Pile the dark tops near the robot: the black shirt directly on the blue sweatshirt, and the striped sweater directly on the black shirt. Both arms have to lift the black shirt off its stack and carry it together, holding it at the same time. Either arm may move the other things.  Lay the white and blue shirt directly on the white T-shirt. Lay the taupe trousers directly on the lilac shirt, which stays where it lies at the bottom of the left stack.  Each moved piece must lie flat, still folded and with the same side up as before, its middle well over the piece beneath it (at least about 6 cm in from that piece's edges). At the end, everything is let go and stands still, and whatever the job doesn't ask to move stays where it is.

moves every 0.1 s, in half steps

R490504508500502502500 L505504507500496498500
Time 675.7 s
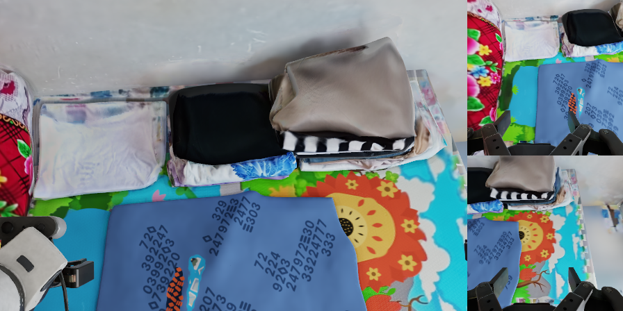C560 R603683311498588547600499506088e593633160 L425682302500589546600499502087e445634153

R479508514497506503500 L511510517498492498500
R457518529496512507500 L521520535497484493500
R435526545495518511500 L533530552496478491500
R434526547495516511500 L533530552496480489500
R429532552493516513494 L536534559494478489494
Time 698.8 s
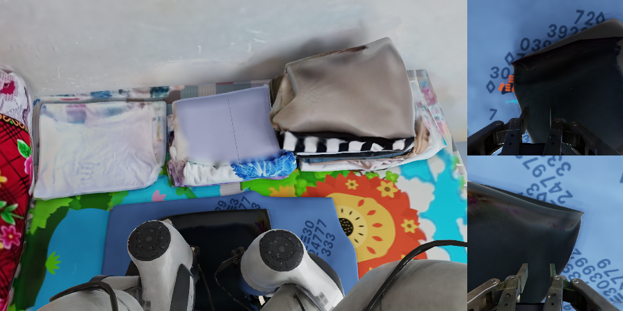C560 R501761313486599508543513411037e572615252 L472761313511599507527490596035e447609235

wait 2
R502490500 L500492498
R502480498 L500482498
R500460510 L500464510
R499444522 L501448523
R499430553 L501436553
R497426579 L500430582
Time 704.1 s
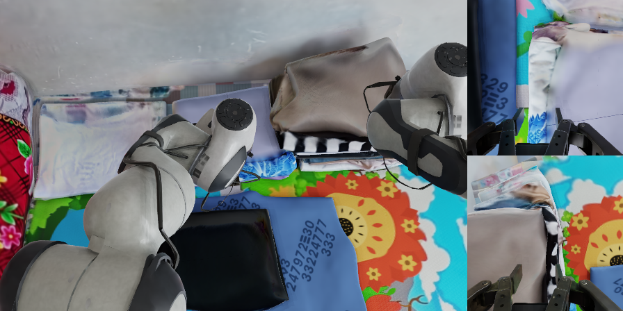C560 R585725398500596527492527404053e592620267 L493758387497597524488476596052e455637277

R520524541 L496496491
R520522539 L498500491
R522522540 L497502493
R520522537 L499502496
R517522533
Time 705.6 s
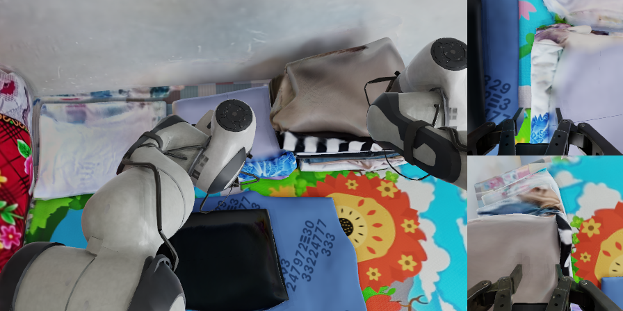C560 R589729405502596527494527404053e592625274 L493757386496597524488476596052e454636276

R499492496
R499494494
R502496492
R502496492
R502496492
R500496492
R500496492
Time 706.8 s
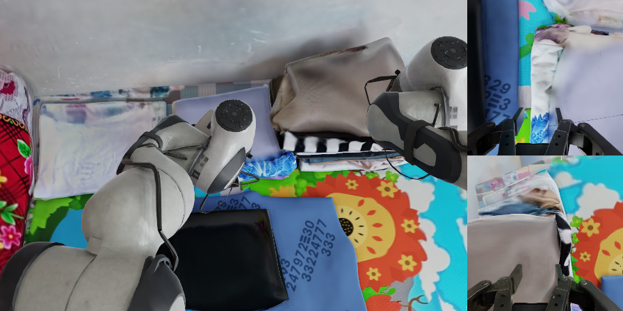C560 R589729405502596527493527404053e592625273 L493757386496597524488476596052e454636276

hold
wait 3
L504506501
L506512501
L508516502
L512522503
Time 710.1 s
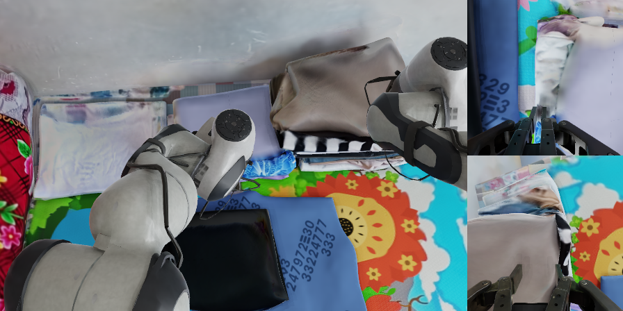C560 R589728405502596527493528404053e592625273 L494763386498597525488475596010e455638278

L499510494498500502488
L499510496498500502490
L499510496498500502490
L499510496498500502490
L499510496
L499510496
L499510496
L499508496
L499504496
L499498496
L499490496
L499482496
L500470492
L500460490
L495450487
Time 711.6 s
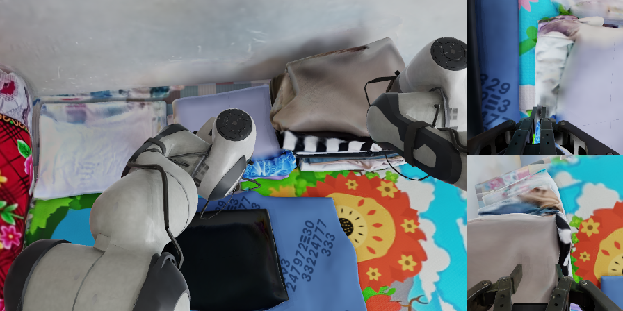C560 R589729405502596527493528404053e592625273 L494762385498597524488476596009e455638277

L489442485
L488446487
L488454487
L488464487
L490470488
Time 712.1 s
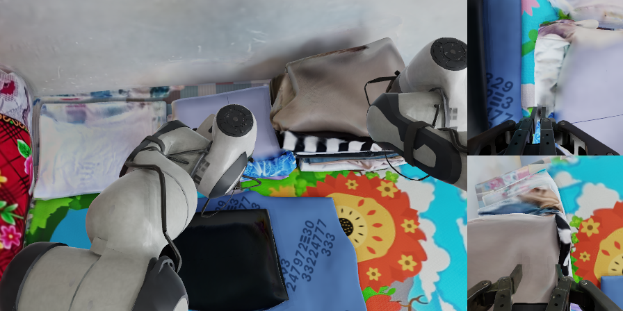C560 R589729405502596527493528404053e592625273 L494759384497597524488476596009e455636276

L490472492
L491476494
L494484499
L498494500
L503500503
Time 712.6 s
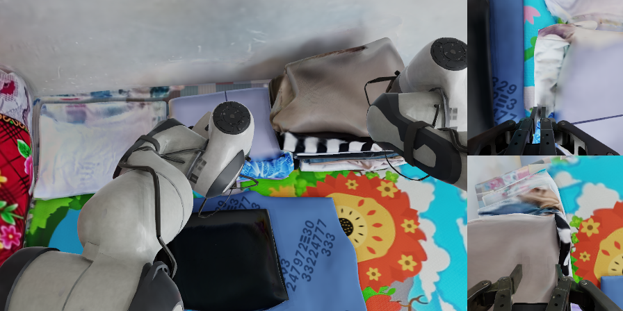C560 R589729405502596527493528404053e592625273 L492755383497597523489476597009e454633273

L507504506
L508504508
L508504508
L508504508
L508504508
L508504508
L508504508
L508504508
L508504508
L506502510
L506502510
L506500510
L506500510
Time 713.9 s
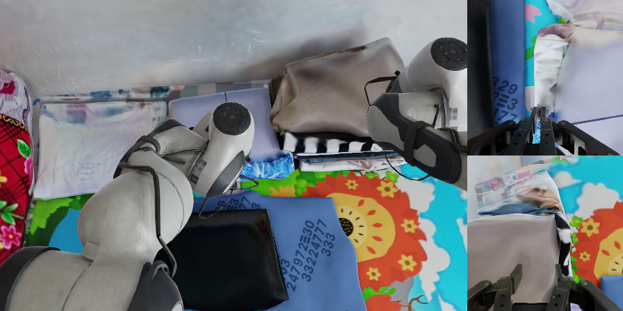C560 R589729405502596527493528404053e592625273 L492756383497597523489477597009e454633274

L504498509
L503498507
L501498504
hold
hold
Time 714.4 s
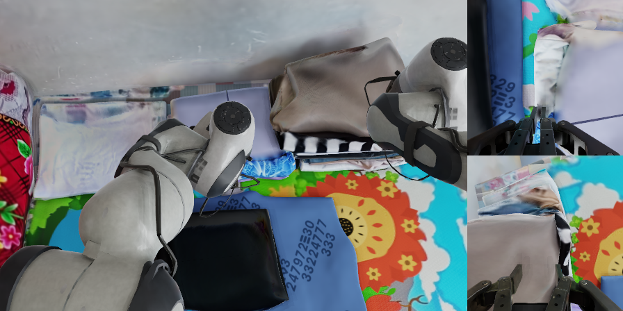C560 R589729405502596528493528404053e592625273 L493755384498597524489476596009e454634274

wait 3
L490496498
L484492497
L464486496
L444478494
L417474494
L395470491
L401472482
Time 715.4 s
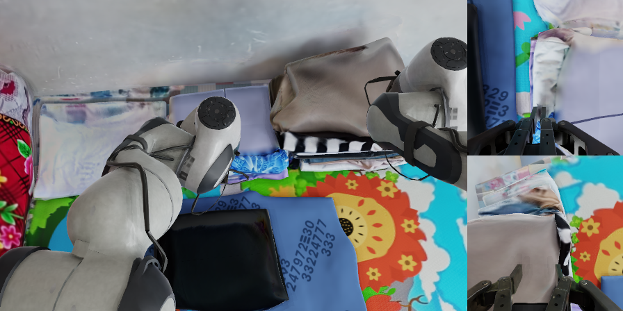C560 R589729405502596528493528404053e592625273 L486754387499597525490475596009e451633274

L395478477
L393486472496498501490
L402492472
L399494476
L398494478496502501490
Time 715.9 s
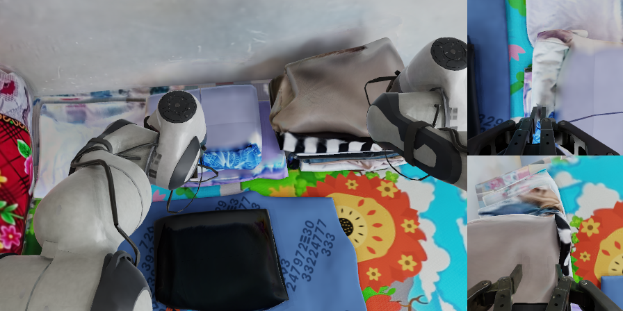C560 R589729405502596528493528404053e592625273 L468752389499597525489475596009e445631273

L405494477
L402492478
L402492478498502502490
L406492479
L404494479
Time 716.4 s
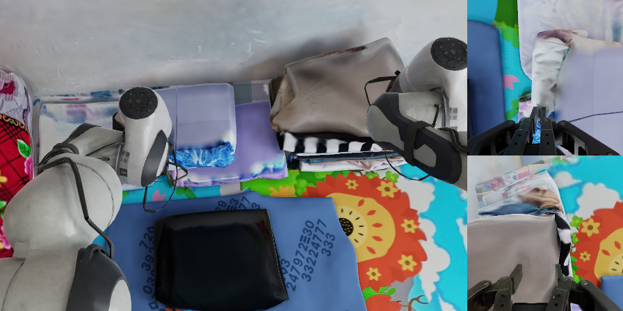C560 R589729405502596528493528404053e592625273 L450752391499597525490475596009e439631273

L404494481
L408496482498502502490
L407496484
L406498488
L410498490
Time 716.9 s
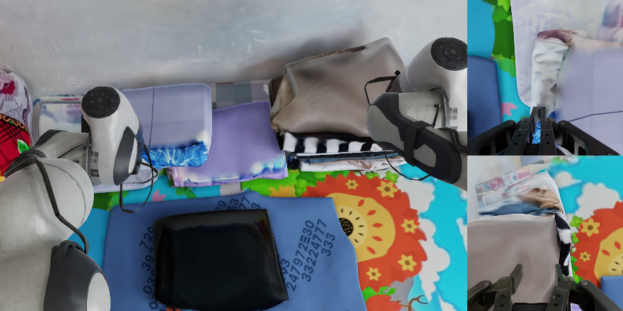C560 R589729405502596528493528404053e592625273 L433752392498597525491475596009e433631273

L407498494496502499490
L406500500
L410504501
L409508503
L409512503494502499490
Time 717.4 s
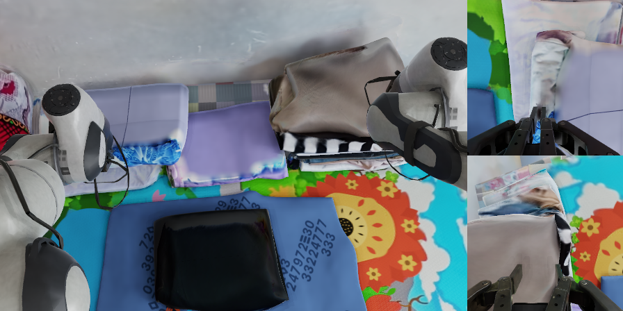C560 R589729405502596528493528404053e592625273 L417751393498597526492474596009e427632273

L418514502
L418522502
L420528503
L438526501
L447534501
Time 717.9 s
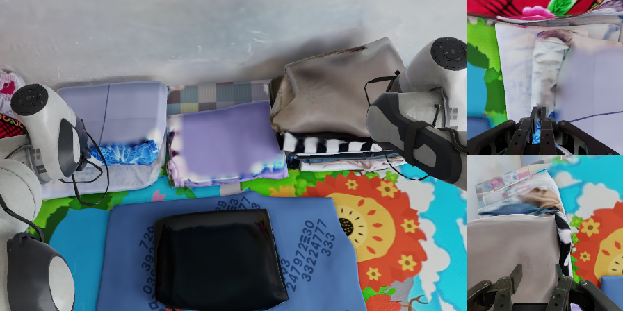C560 R589729405502596528493528404053e592625273 L400754395498597526493474596009e421637275

L457538499
L464540498496502499490
L474530496
L477528495
L479524495
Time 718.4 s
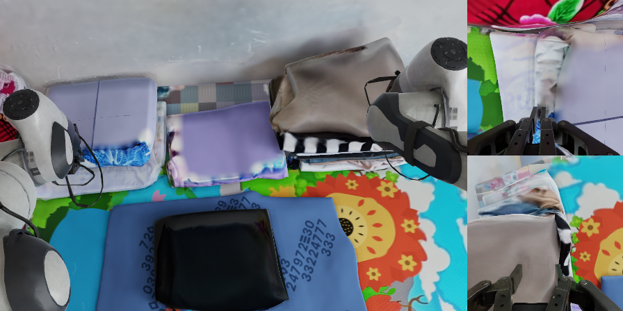C560 R589729405502596528493528404053e592625273 L396759396499597525494475597009e418641277

L479522495
L479522495
L479522495
L481520494
L481520494
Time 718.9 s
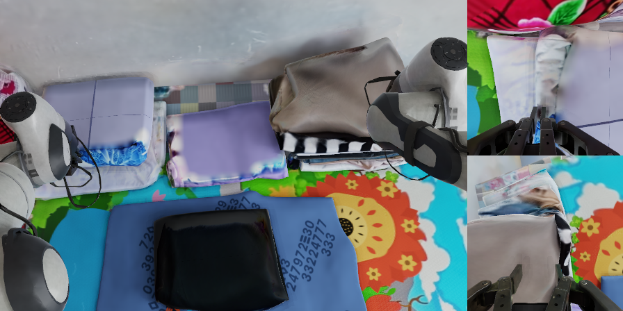C560 R589729405502596528493528404053e592625273 L393762396499597525494475597009e417643278

L481520494
L483520494
L485516493498500500526
L485516493498500500526
L485514493498500500526
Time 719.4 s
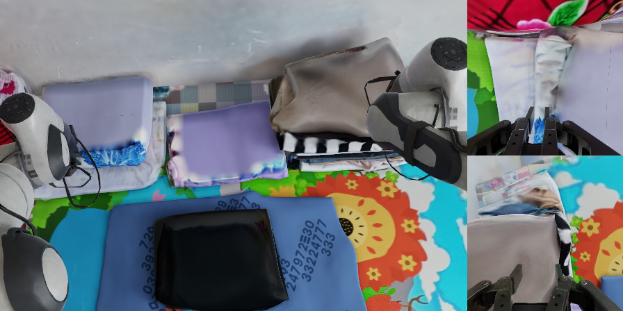C560 R589729405502596528493528404053e592625273 L392763396499597525494475597019e416644278

L488514491496500499516
L492512492
L496510491
L498508491
L498506491
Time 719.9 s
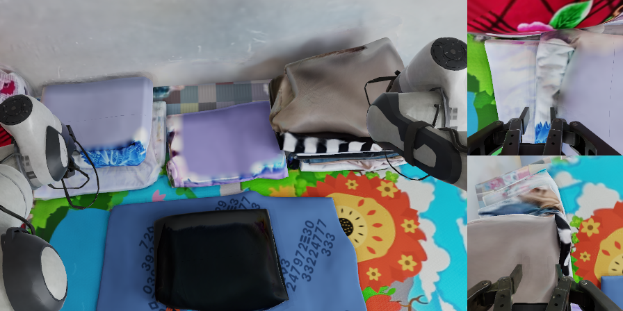C560 R589729405502596528493528404053e592625273 L391764396499597525493475597035e416645279

L499502494
L499500496
hold
hold
hold
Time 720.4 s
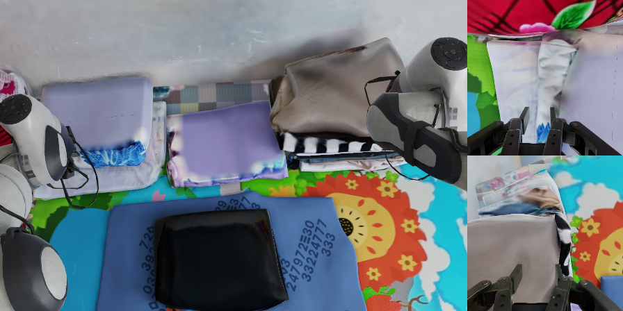C560 R589729405502596528493528404053e592625273 L391765395499597524493476597035e416645279

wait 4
L505490497
L507480495
L516458493
L525436489
L547414484
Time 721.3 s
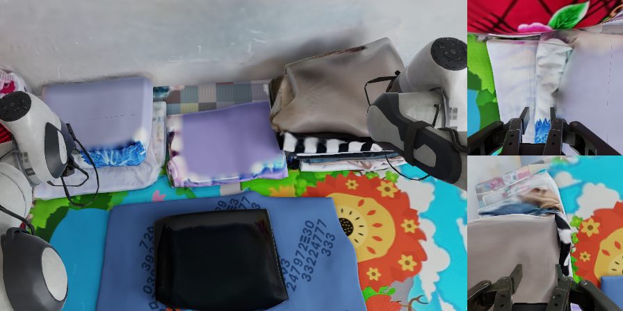C560 R589729405502596528493528404053e592625273 L392761396500597524494476597035e417643278

L566402480502500500500
L586414474
L599434471502498498500
L595454468501498496500
L597468470501498496500
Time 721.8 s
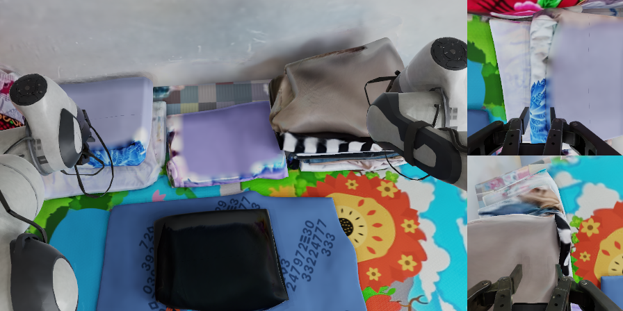C560 R589729405502596527493528404053e592625273 L405749397501597526496474596035e423636274

L594474474503496497500
L597474478505496495500
L574478481505496497500
L576476482505496497506
L578476482507496497506
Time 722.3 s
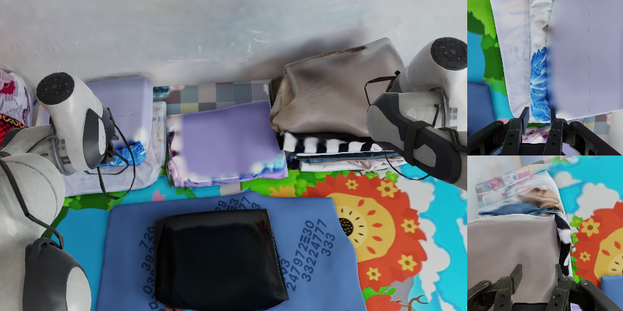C560 R589729405502596527493528404053e592625273 L421746396504596527497473596035e428632273

L589472485507496497506
L572476481507496497500
L576476482505496497500
L578474482507496497500
L588472483507496497500
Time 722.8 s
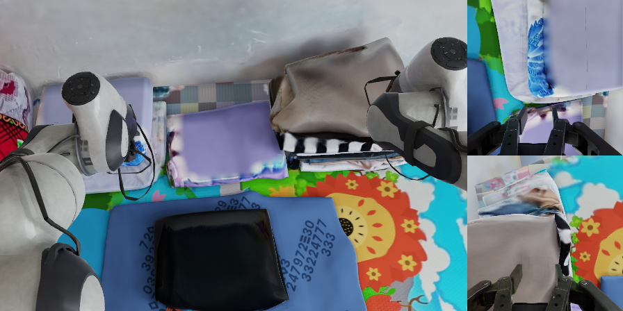C560 R589729405502596527493528404053e592625273 L436743397506595530497470595041e433630271

L571476483505496497500
L576476482505496497500
L578474482507496497500
L587472484507496495500
L569476483505496497500
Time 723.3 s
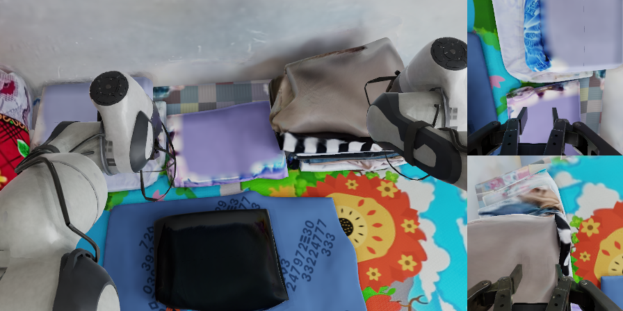C560 R589729405502596527493528404053e592625273 L451740398508594532497468595041e437629271

L574476481505496497506
L575474484507496497506
L585472486507496495505
L567476484507496497500
L571476483507496497500
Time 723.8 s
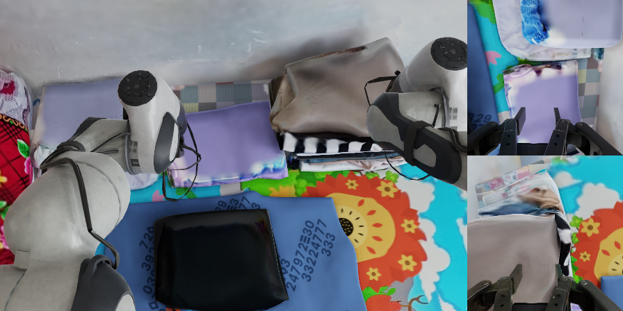C560 R589729405502596527493528404053e592625273 L466737398511593534497466594047e442628270

L573476485507496497500
L581474485507496497500
L563476485506496499500
L566474488506496499500
L567472492506496499500
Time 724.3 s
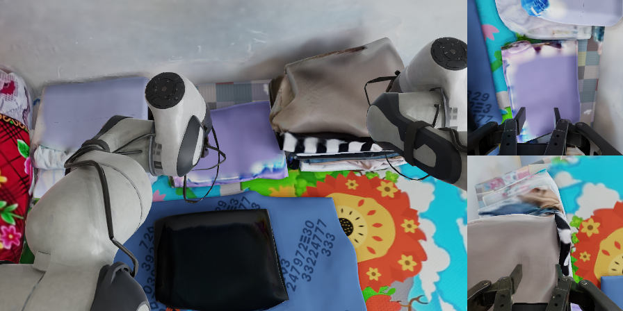C560 R589729405502596527493528404053e592625273 L479735397513592536496464593047e446628269

L577472494508496500500
L558474496506496501500
L564474500508496502506
L565474502508498502506
L575474504508498500506
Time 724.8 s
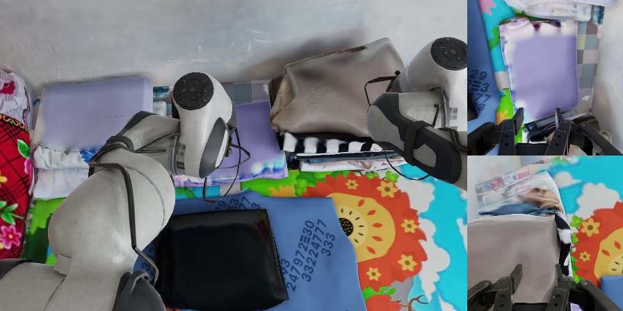C560 R589729405502596527493528404053e592625273 L495731397516591538495462592052e451628269

L559478503508498502500
L564482506508498502500
L569486511508496502500
L581486514508496500500
L592494520508498500500
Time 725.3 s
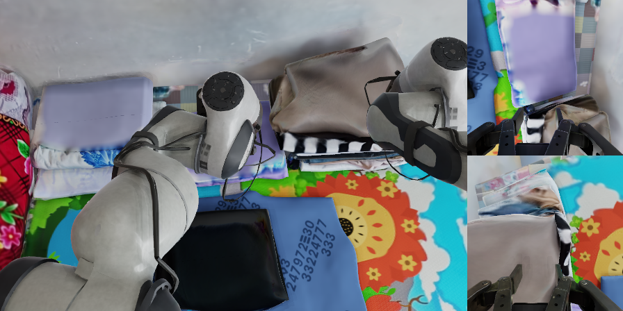C560 R589729405502596527493528404053e592625273 L509727396517590540495460591053e456628268

L595502525508498500500
L586508529506498501500
L582516537506496501500
L577522542503496503500
L571524542503496503500
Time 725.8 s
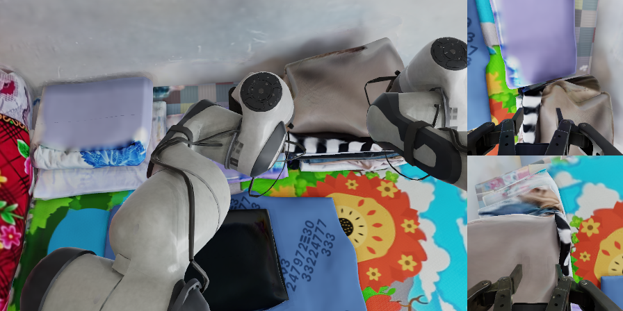C560 R589729405502596527493528404053e592625273 L526728399519589541496459591053e463634272

L549520537503496503500
L539518535503496503500
L532514532503494503500
L528510529503494505500
L527508526505494505500
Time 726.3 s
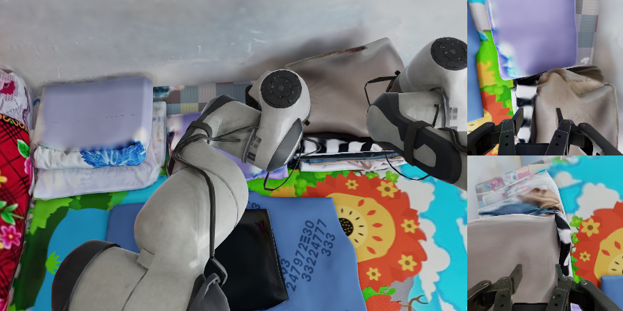C560 R589729405502596527493528404053e592625273 L534732402519589541496459591053e468641276

L523508524505496505500
L518508520503496503500
L514508520503496503500
L512506519503494503500
L514506520503494503500
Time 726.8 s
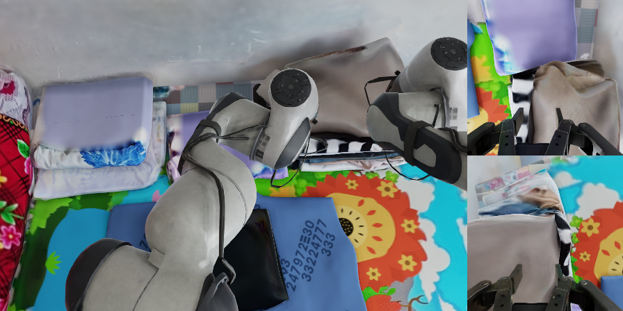C560 R589729405502596527493528404053e592625273 L538733404519589542496458591053e470645277

L513506517503494503500
L509504514503496503500
L503504513503496503500
L499502512503496505500
L498500510503494505500
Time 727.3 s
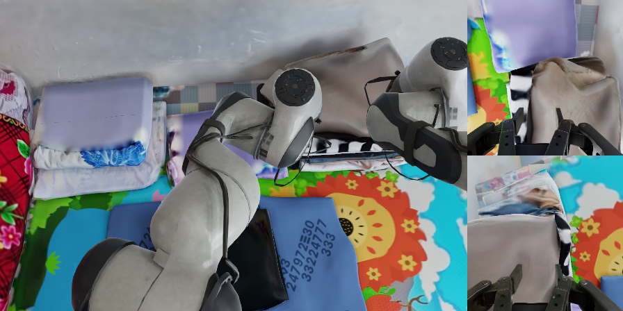C560 R589729405502596527493528404053e592625273 L539733405519589542496458591053e471646278

L498500510503496505500
L498500508
L499502506
L499502504
hold
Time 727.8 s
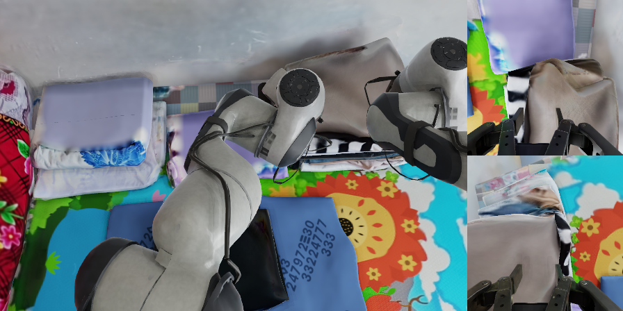C560 R589729405502596527493528404053e592625273 L539734406517589543495457590053e472647278

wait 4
R500506500 L500504500
R502510500 L499510504
R502516502500498500500 L499516506
R503520503 L500520508
R503522505500496500500 L502520511500502498500
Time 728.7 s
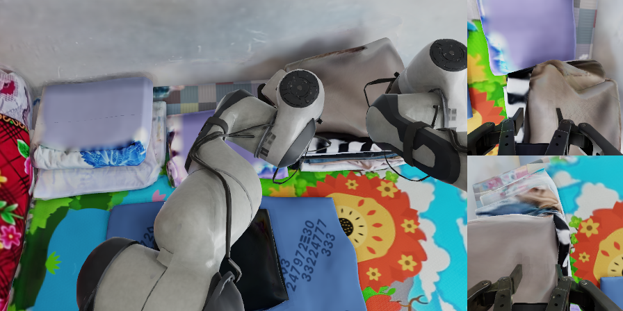C560 R589730404502596527493527404053e592625274 L539735407516589543495458590053e472649279

R505520507 L504520511
R502520509 L504518511
R500520508 L502518509
R498518510504496501500 L502516509
R498518510504496501500 L503516507
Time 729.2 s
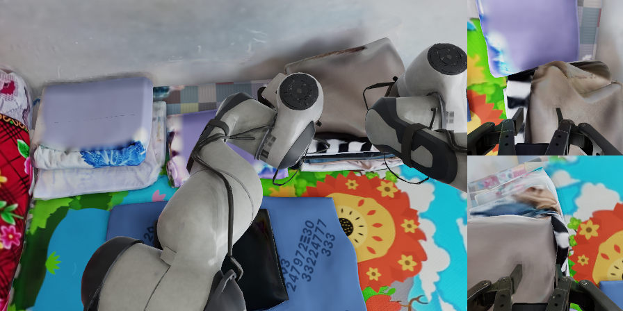C560 R589734404502597525494526403053e592627275 L539739407516589542495458591053e473651280

R498520508 L503516507
R500518508 L503516507
R500518508 L503518507
R499522506 L501520506
R499524506 L501524504
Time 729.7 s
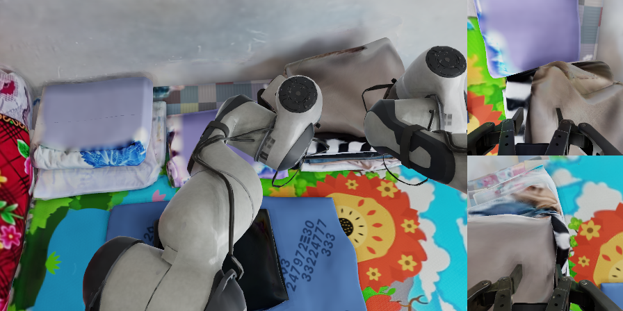C560 R589736404502597526495526404053e592627276 L539741408516589542495458591053e473652280

R499530506 L501528504
R499536504 L502534502
R499538504 L502536502
R499540504 L502538502
R500500500500500500500 L500500500500500500500
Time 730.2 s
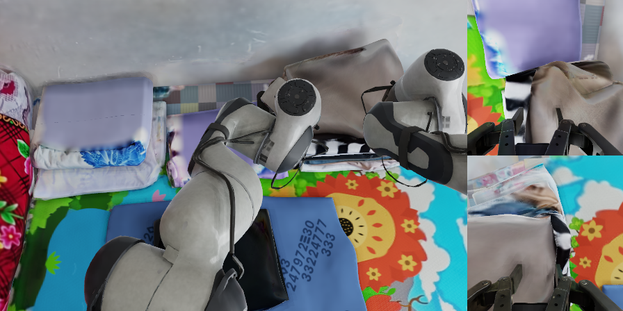C560 R589737405502596526495526404053e592628277 L539743408517589543495457590053e473653281

R500500500 L500500500
hold
hold
R500508498 L500508498
R500514498 L500514498
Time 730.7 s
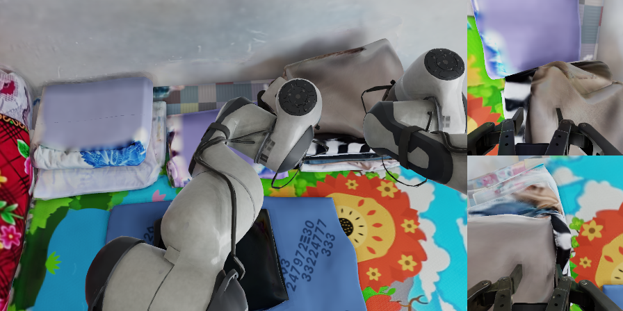C560 R589737405502597526495526404053e592628277 L539742408516589543495457590053e473653281

R500514498500500500460 L500514498498500498460
R500514498500500500460 L500514498498500498460
R500514498500500500460 L500514498498500498460
R501516496500500500466 L501516496498500498464
R498514498500500500482 L501520494498500500480
